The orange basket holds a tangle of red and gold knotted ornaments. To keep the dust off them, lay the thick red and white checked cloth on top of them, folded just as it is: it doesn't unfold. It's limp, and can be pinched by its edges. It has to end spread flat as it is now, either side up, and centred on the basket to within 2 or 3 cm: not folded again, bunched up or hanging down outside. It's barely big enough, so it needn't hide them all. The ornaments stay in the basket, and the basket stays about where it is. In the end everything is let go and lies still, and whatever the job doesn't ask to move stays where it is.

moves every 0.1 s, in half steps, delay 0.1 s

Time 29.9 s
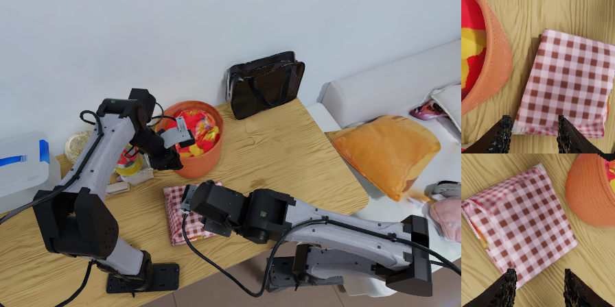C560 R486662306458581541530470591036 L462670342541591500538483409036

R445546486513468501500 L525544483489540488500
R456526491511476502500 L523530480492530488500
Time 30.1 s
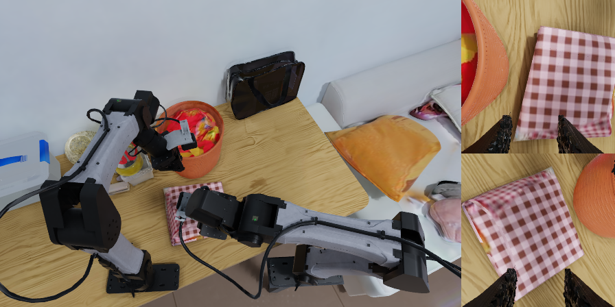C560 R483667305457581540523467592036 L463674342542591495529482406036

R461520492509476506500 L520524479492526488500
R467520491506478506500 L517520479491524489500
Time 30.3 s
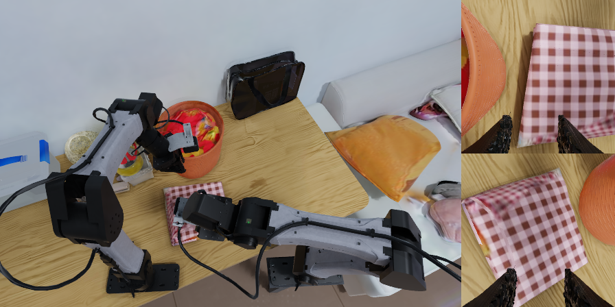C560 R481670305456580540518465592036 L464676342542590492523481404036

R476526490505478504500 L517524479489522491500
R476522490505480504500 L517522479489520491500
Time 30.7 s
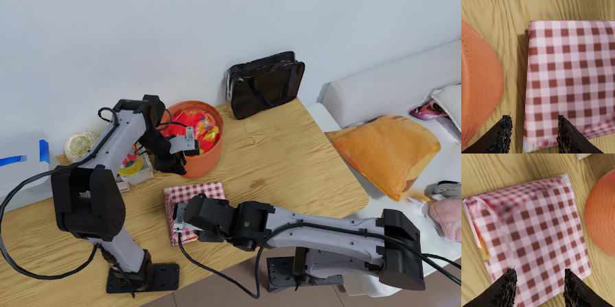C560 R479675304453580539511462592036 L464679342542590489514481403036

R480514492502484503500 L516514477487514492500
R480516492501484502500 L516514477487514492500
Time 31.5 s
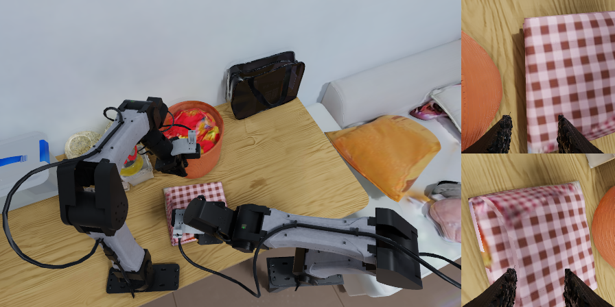C560 R477678303451579536504460592036 L465682342541590485507480402036

R491500494499494503500 L514500478488502493500
R492500496 L512500478488502493500
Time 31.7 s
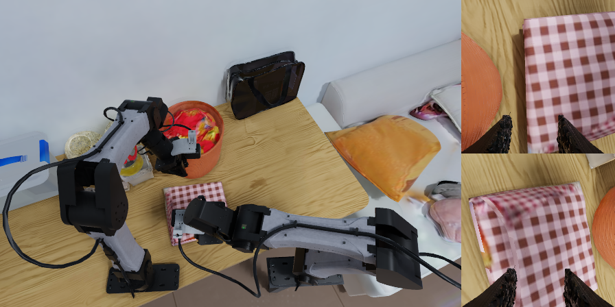C560 R477678303450579536503460592036 L465682342542589485506480402036

R495502496 L508500480489502495500
L504500481491502497500
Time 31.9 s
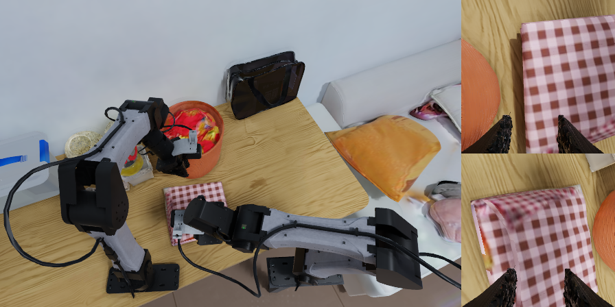C560 R476678303449579535502461592036 L466682341543588483505479402036

L500500486493500500500
L499500491
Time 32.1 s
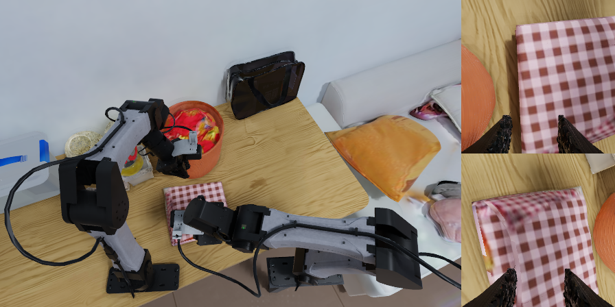C560 R476678303449578535502461592036 L467682340544588481505477403036

L499500496
hold
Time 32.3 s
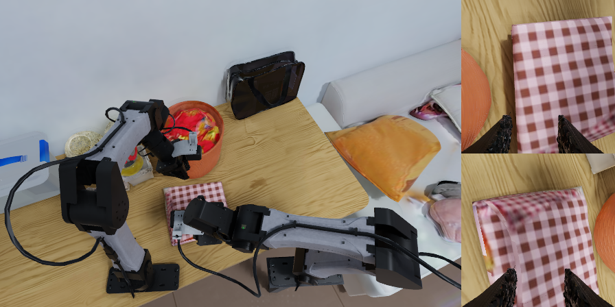C560 R476679303449579535502461592036 L467682339544587480505475403036

hold
hold
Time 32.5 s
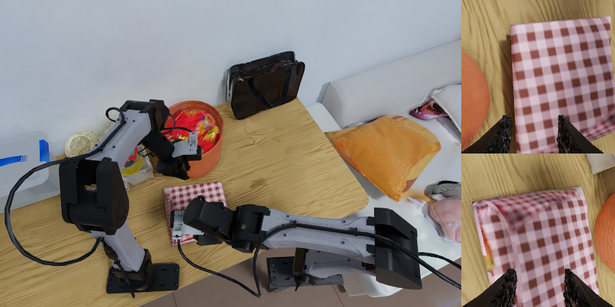C560 R476679303449579535502461592036 L467682339544587480504475403036

hold
R504528499 L506530498
R506556498 L513562494503500501500
R506558498 L515566497
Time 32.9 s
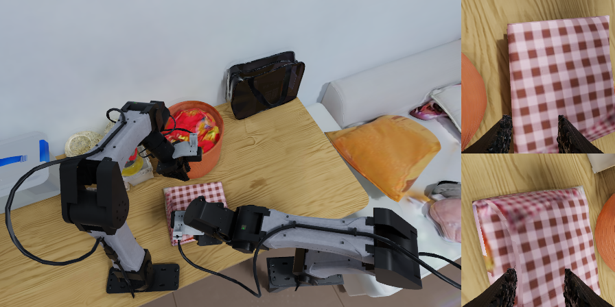C560 R477681303449579534502461592036 L467684337544587477504473404036

R498550501 L514564514512500499500
R488536503501500509500 L512558528518498498500
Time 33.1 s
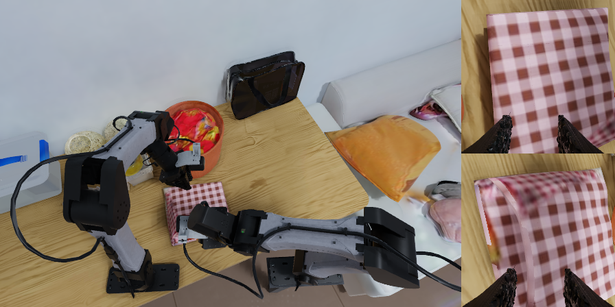C560 R479688302452581534500462592036 L468690334543586474503470405036

R486536504502500511500 L510560529516498499500
R486534504501500509500 L509554528516498499500
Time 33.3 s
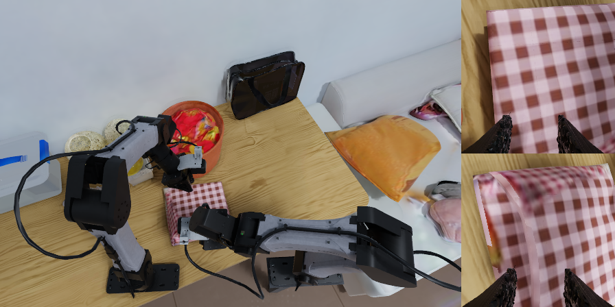C560 R479692302452581534500461592036 L469695333543587475503471404036

R484520506501500509500 L508536530516498499500
R483514507501500509500 L504528531516498499500
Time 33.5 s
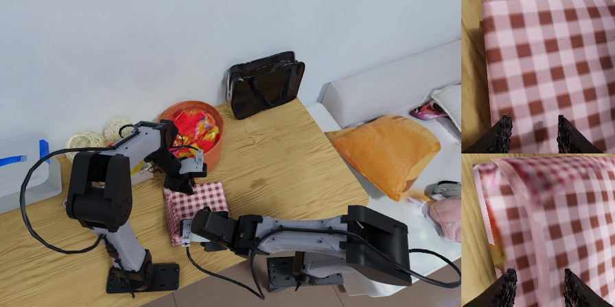C560 R479696302452581534500461592036 L469699333543587475503471404036

R483514504503500508500 L504526531514498500500
R486518504502500506500 L502530528512498499500
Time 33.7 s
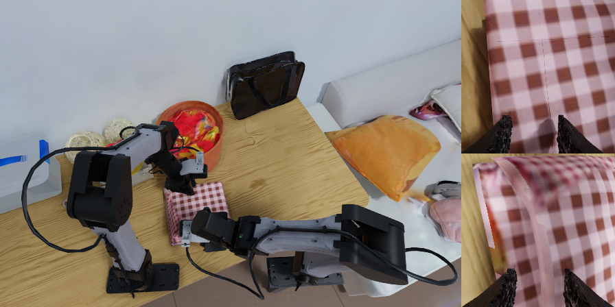C560 R478698302451580534501461592036 L469701334544587477503473404036

R489516502 L503530527510498501500
R494516502 L502530525510498501500
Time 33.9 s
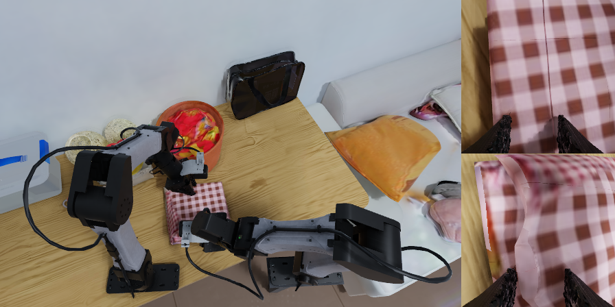C560 R477699303449579534501461592036 L469702334544587477503473404036

R499516498 L501530526510498501500
R502520496 L499532527508498502500
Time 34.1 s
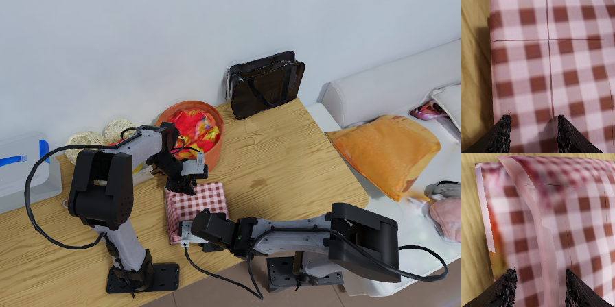C560 R477700303448578535502461592036 L470702334544587477503473404036

R505518497 L496530527508498502500
R506516498 L496526527509498503500
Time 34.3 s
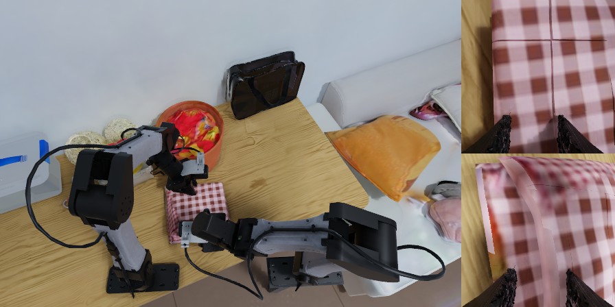C560 R476700303447577535502460592036 L470703335545586477503473404036

R509514499 L495522525509500503500
R511514498 L493520526509500503500
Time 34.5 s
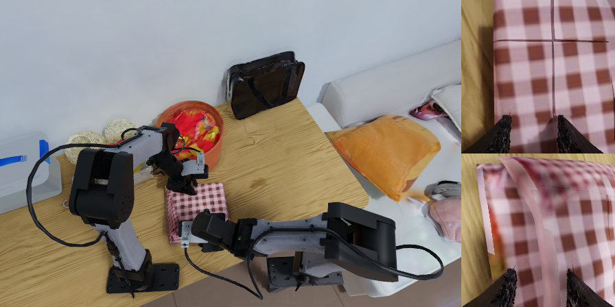C560 R476701303447577535502460592036 L470703335545586477503473404036

R500500500500500500500 L500500500500500500500
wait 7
L497500507
L496498512
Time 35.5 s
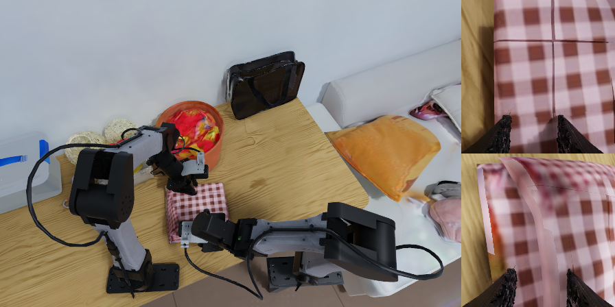C560 R476701303447577535502460592036 L470703335545586477503473404036

L495498518
L495498518
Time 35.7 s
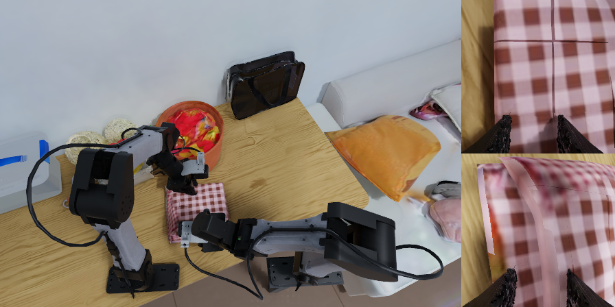C560 R476701303447577535502460592036 L470703335545586477503473404036

L495498518503500501464
L497498517504500499464
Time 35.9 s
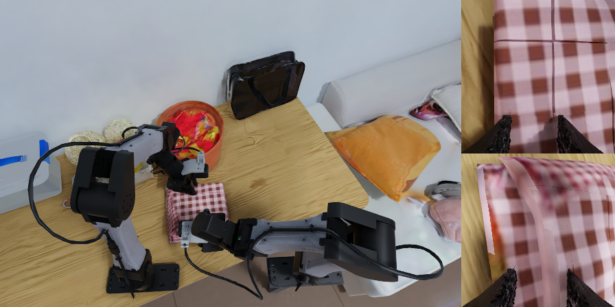C560 R476701303447577535502460592036 L470702335545586476502472404029

L496502515504500502479
L496502515504498502480
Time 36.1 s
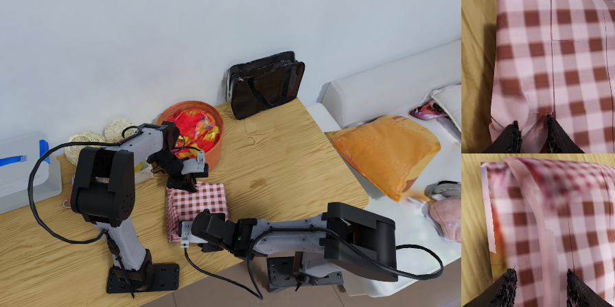C560 R476701303446577535502460592036 L470702335546586476501472404020

L496502515504498502480
L496502515
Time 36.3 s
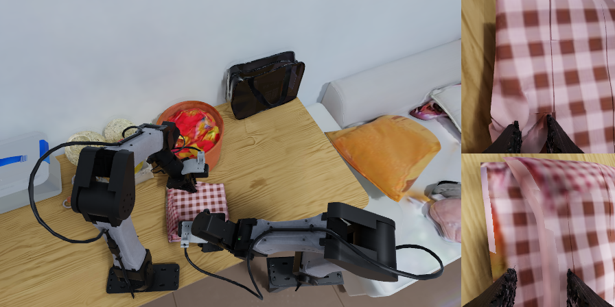C560 R476701303446577535502460592036 L470702335546586475501472404020

R501504502 L497502514
R499504503 L497502514
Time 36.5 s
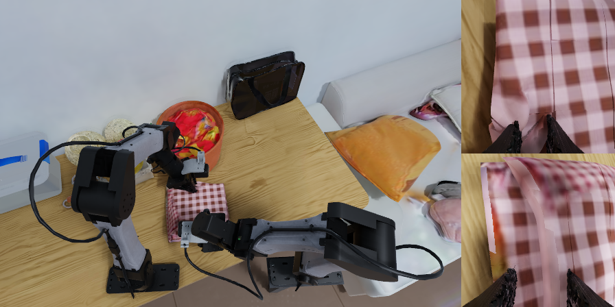C560 R476701303446577535502460592036 L470703335546586475501472404020

R499504503500500500463 L496502512
R500504500500500500463 L498502511
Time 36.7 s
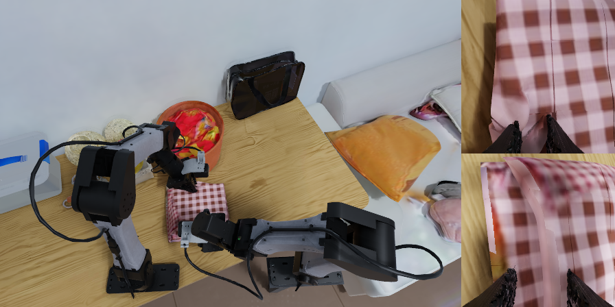C560 R476701303446577535502460592035 L470703335545585475501471404020

R499504498500500500467 L498502511
R500504500500500500467 L498502511
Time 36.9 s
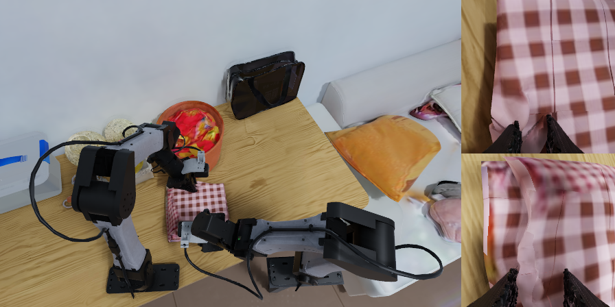C560 R476701303446577535502460592033 L470702335546586475501472404020

R500504500500500500467 L497502509
R502504499 L498502508
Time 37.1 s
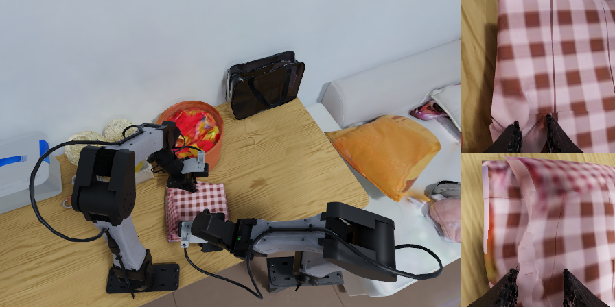C560 R476701303446577535502460591033 L470702335546586475501472404019

R502504499 L498504508
R503504501 L497504507
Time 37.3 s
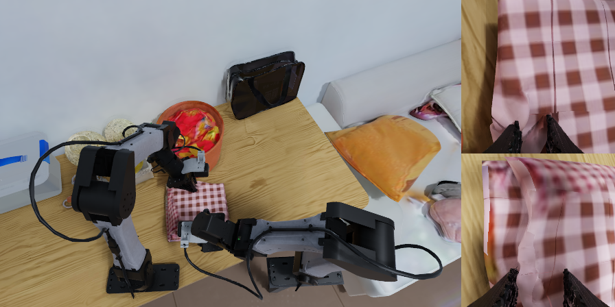C560 R476701303446577535502460591033 L470702336546586475501472404019

L497504507
R500500500 L500500500500500500490
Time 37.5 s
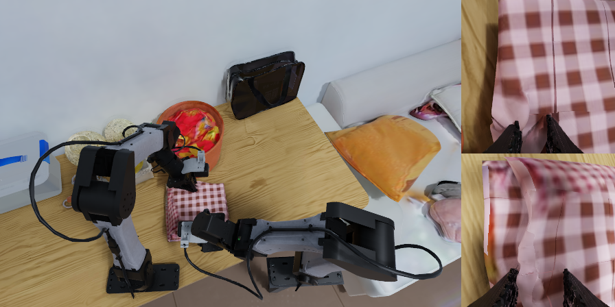C560 R475701303446577535502460591033 L471702336546586476501472404019

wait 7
R499492503486500497490 L501492497514500503490
R499482506472500495490 L501482494528500505490
R497474509467500493490 L503474486533500507490
